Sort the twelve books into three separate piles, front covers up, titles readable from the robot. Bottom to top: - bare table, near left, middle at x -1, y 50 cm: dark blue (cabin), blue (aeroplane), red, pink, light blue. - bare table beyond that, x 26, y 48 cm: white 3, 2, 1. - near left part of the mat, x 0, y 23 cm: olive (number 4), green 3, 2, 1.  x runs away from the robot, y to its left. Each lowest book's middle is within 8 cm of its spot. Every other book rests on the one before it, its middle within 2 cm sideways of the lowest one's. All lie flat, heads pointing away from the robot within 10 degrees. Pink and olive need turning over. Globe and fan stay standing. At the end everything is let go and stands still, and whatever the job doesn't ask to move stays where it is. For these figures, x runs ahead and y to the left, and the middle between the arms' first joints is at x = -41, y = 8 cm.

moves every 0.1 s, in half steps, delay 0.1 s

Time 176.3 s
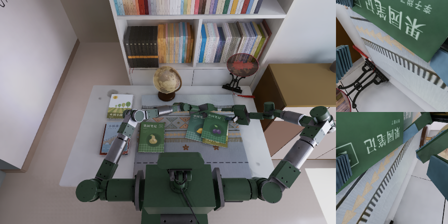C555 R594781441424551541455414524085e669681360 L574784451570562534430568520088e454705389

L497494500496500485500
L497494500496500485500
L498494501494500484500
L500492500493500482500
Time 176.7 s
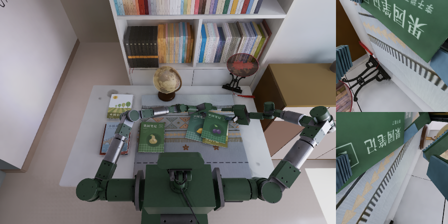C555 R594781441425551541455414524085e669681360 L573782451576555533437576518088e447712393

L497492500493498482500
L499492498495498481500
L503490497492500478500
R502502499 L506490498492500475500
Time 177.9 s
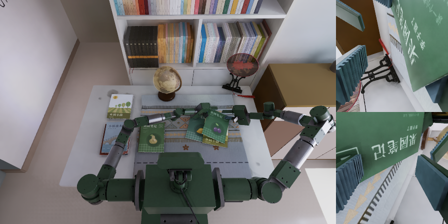C555 R594781441425552541454415524058e669680360 L578779449589535529460591510046e438738393

L502500499500500500461
L501500502500500500478
L498500501
hold
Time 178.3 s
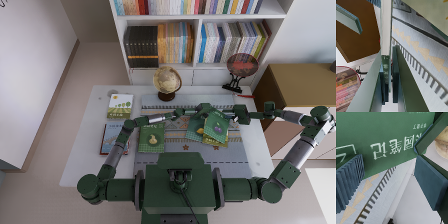C555 R594781441425552542454415524056e669680360 L578779449589535529460591511003e438738393

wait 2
R500490500
R501478502
R512474495
R522474489
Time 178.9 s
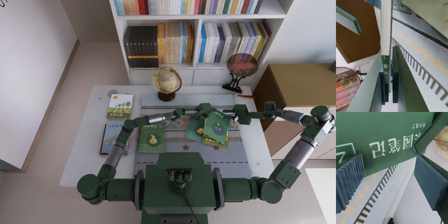C555 R595779441426553542453415524056e669678359 L579779448589536528460591511003e438738393

R531476482
R542474478
R539476481
R533480483
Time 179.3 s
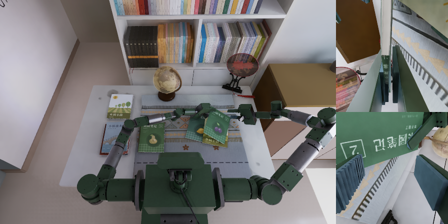C555 R602774437426553541453415524056e671674353 L579779448589536528460591511003e438738393

R518490490
R504496499
hold
hold
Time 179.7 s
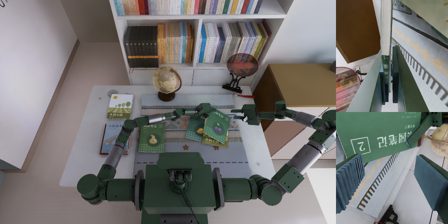C555 R606772435426553542453415524056e672672349 L579779448589536528460591511003e437736394

L489476499
L476452496
L451422497
L431404492501498502498
L403426490503492503498
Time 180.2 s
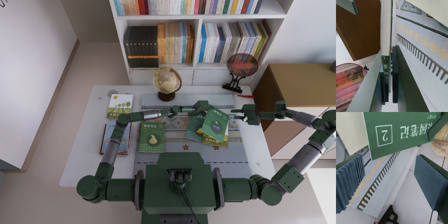C555 R606772435426553542453415524056e672672349 L572767446589536528460591510003e428726397

L380456488502490506498
L372478487502488509498
L368494482502488509498
L367494484502488506498
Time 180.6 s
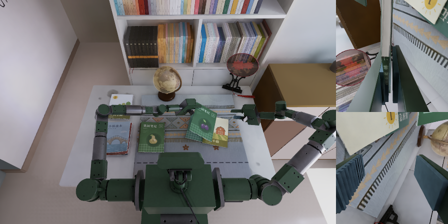C555 R606772435426553542453415524056e672672349 L547759442585540534455589508003e406706398

L368494485502486506498
L368494482501486507498
L370494481501486507498
L369494484502486509498
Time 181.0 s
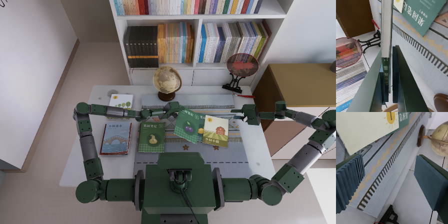C555 R606772435426553542453415524056e672672349 L515759437578544544449586503003e381694390

L369494484502488509498
L368492482502488506498e398478440
L370494481502486506498e397486432
L370496481501486507498
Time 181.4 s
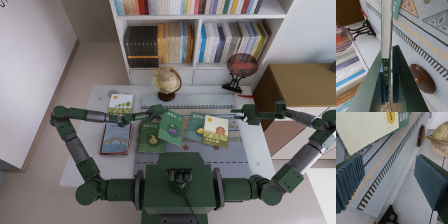C555 R606772435426553542453415524056e672672349 L490758433572548550445583500003e363687380

L371496483501488507498
L402520488501490504498
L433546491500492503498
L461558494
